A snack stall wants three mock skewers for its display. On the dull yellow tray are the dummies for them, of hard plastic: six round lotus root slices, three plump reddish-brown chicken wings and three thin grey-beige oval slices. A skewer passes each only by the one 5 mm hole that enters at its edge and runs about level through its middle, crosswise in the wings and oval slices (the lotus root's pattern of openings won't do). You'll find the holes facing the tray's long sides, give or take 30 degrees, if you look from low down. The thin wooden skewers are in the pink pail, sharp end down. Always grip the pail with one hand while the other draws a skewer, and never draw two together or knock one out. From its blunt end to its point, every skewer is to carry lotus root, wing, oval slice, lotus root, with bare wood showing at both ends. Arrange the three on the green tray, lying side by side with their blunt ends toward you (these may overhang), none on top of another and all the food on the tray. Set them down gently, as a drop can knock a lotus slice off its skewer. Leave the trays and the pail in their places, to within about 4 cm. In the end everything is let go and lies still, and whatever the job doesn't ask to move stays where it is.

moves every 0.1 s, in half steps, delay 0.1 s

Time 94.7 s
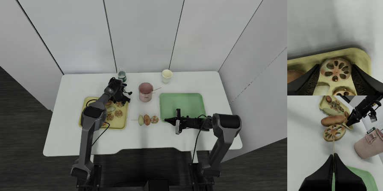C559 R540741348413540529500441581001 L466755383500600498596500471056

L499500497500498500495
L499500497500498500495
L498500499500498500495
L498466499507500499508
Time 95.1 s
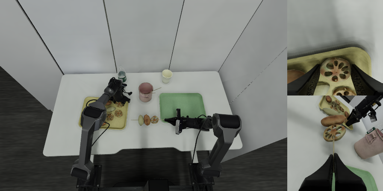C559 R540741348413540529500441581001 L466755383500600498596500471056

L501432498513502495500
L503424488517516497500
L507432479516530499500
L511456467513542501500
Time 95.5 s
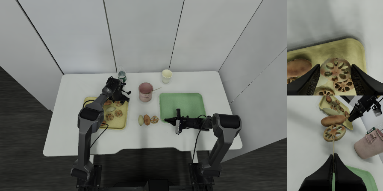C559 R540741348413540529500441581001 L465745380501600503594500466056

L511470461508546502500
L509476462507548503500
L508478464507548503500
L507480466507548503500
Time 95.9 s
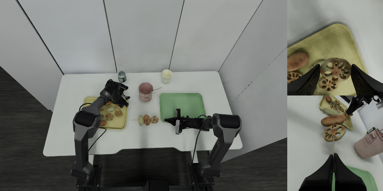C559 R540741348413540529500441581001 L467741372501600504583501444056

L507480466507550503500
L506482468507550503500
L506484468507548503500
L506488468505548504500
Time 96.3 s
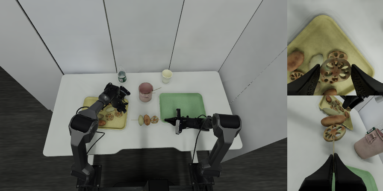C559 R540741348413540529500441581001 L467739365501600505565503424056

L506490468505548504500
L508494468503550503500
L507496470503550503500
L508500468503548503500
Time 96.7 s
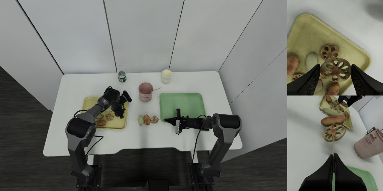C559 R540741348413540529500441581001 L467738359501600504543503410056

L509504467503548503500
L510508465505546502500
L510510469505544502500
L508508477504534502500
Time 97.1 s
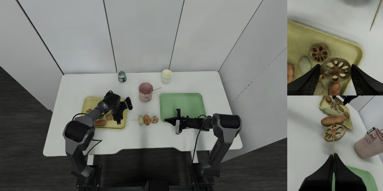C559 R540741348413540529500441581001 L468740352501600503519503402056

L513504486502526501500
L517500492502518501500
L520500494500514500500
L520500494500512500500
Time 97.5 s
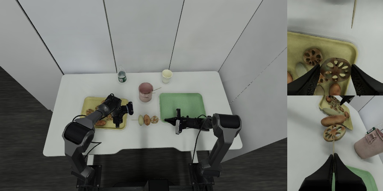C559 R540741348413540529500441581001 L470741349500600503508503400056

L519500493500512500500
L519502493498510499500
L516502494498510499500
L512502497498506499500
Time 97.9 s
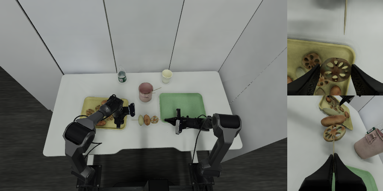C559 R540741348413540529500441581001 L472741348500600503502503400056

L512502499
L509502500
L508502502
L506502501
L506502501
L506500501
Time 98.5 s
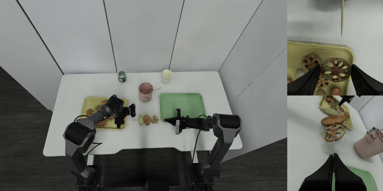C559 R540741348413540529500441581001 L473741348501600502501502400056

L505500502
hold
hold
hold
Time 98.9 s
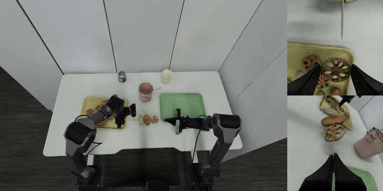C559 R540741348413540529500441581001 L473741348501600502501502400056

hold
L499492493505500504500
L500484487508502506500
L503484488506500505500
L505488494
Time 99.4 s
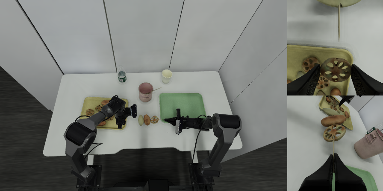C559 R540741348413540529500441581001 L475740347500600504499504400056

L502494496
L504494500499498502500
L508494502
L507494503499498502500
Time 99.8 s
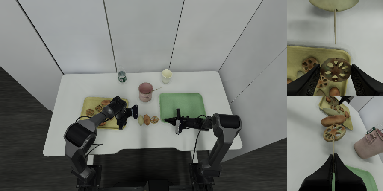C559 R540741348413540529500441581001 L476739346499600503499503400056

L510498502497498501500
L508500502
L506500501
hold
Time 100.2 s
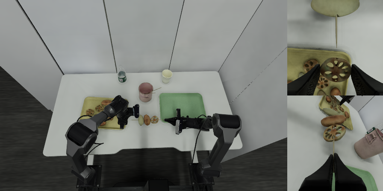C559 R540741348413540529500441581001 L477739347499600502498502400056

hold
hold
hold
L504500500498496499500
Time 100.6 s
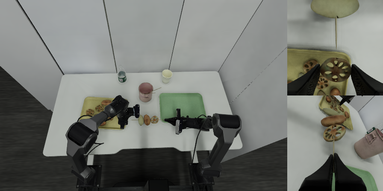C559 R540741348413540529500441581001 L478739347498600502499502400056

L509502500498494499500
L512502499
L512502499497498501500
L511500501
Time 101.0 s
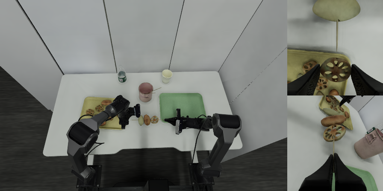C559 R540741348413540529500441581001 L479739347499600501501501400056

L509500500497500501500
L509500500
L509500500496498498500
L509500500
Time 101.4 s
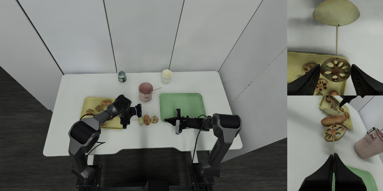C559 R540741348413540529500441581001 L481739347498600500501500400056

L509500500
L509500500497500501500
L509500500
L512500499496500500500
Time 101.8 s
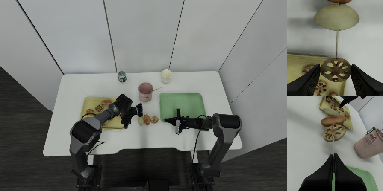C559 R540741348413540529500441581001 L482739347498600499502499400056

L513500500
L518500499
L520500500500500500500
L524500500513500500500
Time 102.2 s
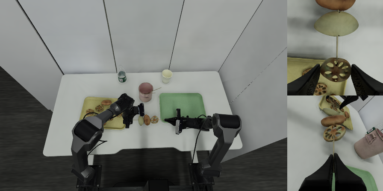C559 R540741348413540529500441581001 L485739347499600497502497400056

L528498502526500501500
L531500503535500501500
L535496505539502500500
L537492501539500502500
